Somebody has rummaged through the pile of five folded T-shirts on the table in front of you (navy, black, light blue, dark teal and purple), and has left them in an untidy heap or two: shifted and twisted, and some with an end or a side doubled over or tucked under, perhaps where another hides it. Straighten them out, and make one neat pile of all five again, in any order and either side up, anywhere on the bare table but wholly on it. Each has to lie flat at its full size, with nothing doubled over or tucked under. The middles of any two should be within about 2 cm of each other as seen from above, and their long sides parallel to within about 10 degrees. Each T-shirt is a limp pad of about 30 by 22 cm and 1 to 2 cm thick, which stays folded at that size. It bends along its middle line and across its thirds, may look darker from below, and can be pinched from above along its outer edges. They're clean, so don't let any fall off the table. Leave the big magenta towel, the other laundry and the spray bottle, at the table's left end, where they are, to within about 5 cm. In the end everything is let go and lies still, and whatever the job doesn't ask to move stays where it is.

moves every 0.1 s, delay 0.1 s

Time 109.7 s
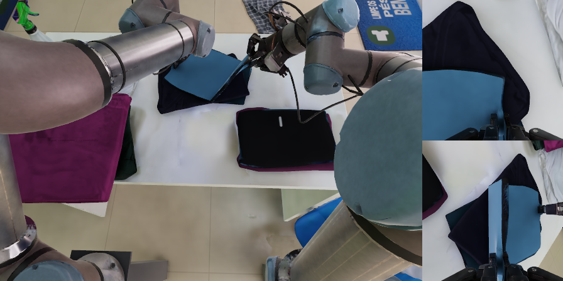C566 R527658384450581531433441545009 L467680402495600503415495553009

R500497499 L495476504
R500496500 L495477504501501500491
R500496500501499500491 L495477504
R500496500 L494477504
R500496500 L494477505
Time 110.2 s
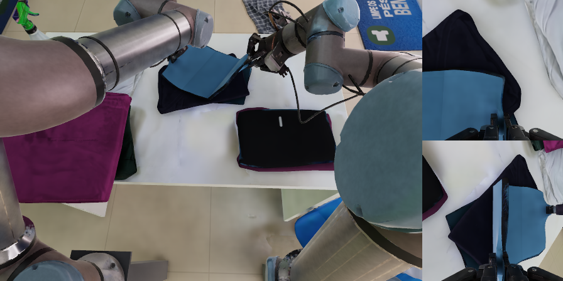C566 R527657384450581531433441545009 L465673403495600503416495553009

R500496500 L493476505
R500496500 L493476506
R501496501 L493477505500501500491
R501496501 L493477506
R501496501 L493476506
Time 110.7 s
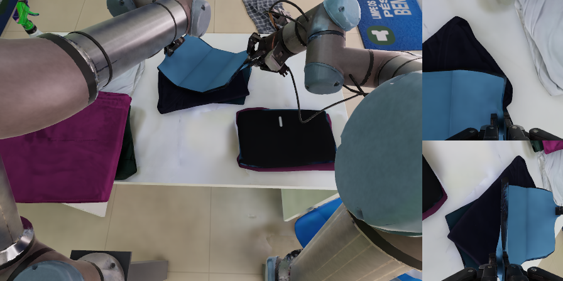C566 R527657384450581531432441544009 L464667405495600503416494554009

R501495501 L492476506
R501495501 L492476506
R500495501 L492476506
R500496501 L492476506
R513485493501497500491 L505471490500498500491
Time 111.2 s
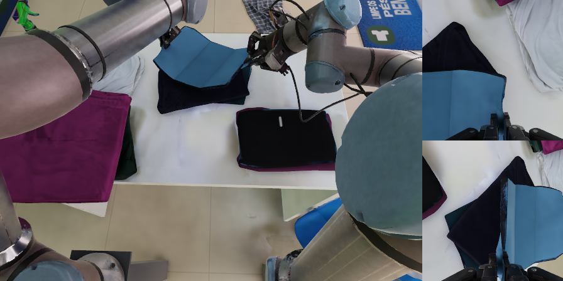C566 R527656384450581531432441544009 L462660406495600503416494554009

R526475485501494500491 L517465474500495500491
R538465478501491500491 L529460459500492500491
R546459472501490500491 L537457449500491500491
R549456469500489500491 L541455443500489500491
R550454468500489500491 L543454441500489500491
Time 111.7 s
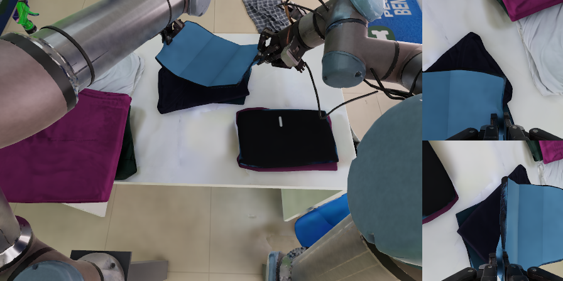C566 R534648380448581528430441540009 L467649399495600503414495550009

R551452468500488500491 L544453440500488500491
R551452468501488500492 L545453439500488500491
R550451468501488500491 L545453439500488500491
R550451468501488500491 L545453439500488500491
R538462476500491500491 L534465453500491500491
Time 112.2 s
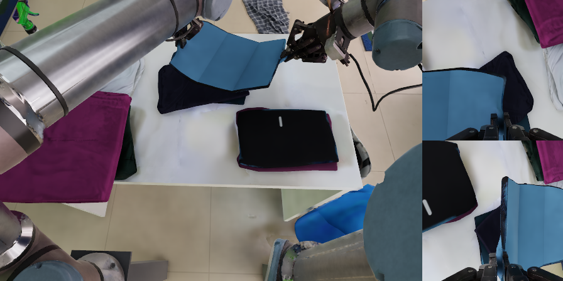C566 R549635370445581521425441531009 L480635381495600502408495539009

R526474483500494500491 L523476468500494500491
R515485490500497500491 L513487481500497500491
R508492495 L506494490
R504496498 L503497495
R502497499 L501499497
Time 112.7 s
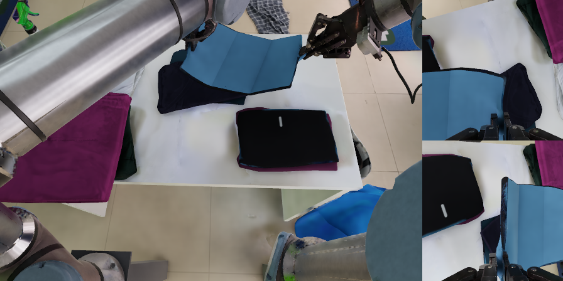C566 R557627365443581518424441526009 L487628372495600502406495533009

R501498500
hold
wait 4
R503503498500499500491 L503503497500499500491
R507506496500498500491 L507505492
R510508493 L510507488500497500491
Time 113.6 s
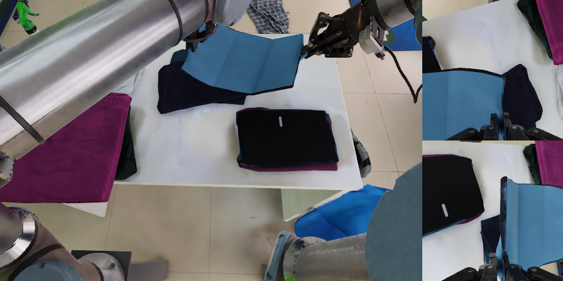C566 R558626365444581518424441526009 L487628371495600502406494533009

R513511491500497500491 L513508485500497500491
R514512490500496500491 L514509483500496500491
R514512490500496500491 L514510483500496500491
R514512490499496500491 L515510482500496500491
R511510491499497500491 L512508486
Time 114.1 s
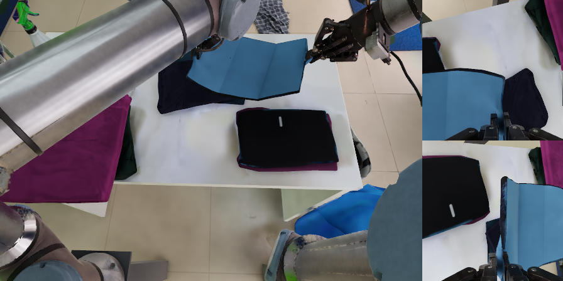C566 R561629363443581517423441523009 L491630366495600502405494530009

R511510491499497500491 L512508486
R511511491 L512508486500497500491
R512512490499497500491 L513509485500497500491
R513513490499497500491 L514509484500497500491
R513513490499496501491 L514510483500496499491
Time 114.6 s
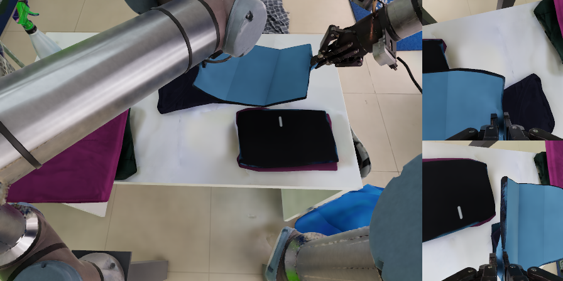C566 R565631360443581515422441521009 L494633362494600501404494527009

R514513490499496501491 L515510483500496499491
R514513489500496501491 L515510482500496499491
R511511491 L512508486
R511511491 L512508486
R511511491499497500491 L512508486501497500491
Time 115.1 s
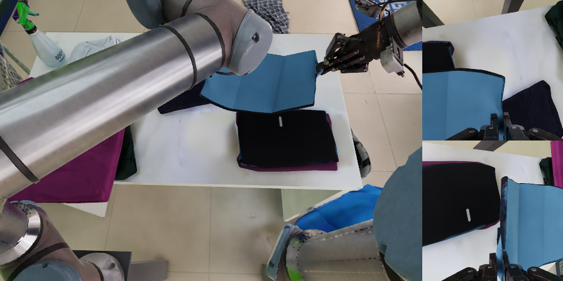C566 R569635358443581513421441518009 L498636357495600501403495524009

R511512491499497500492 L513509485501497500491
R512513490499497500491 L514510484501497500491
R512514490499497500491 L514511484500497500491
R513514489499497501491 L514511484500497500491
R513514489499496501491 L514511483500496500491
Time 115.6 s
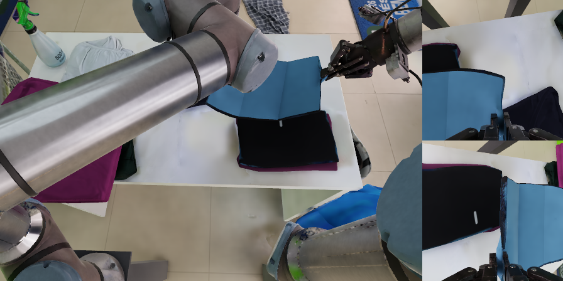C566 R572638356442581511420441515009 L502639352495600501402495521009

R510511491499497501491 L512509486500497500491
R510512491500497501491 L512509486500497500491
R510512491500497500492 L512510486500497500491
R511513491500497500491 L513510486500497500491
R511514490499497500491 L514511485500497500491
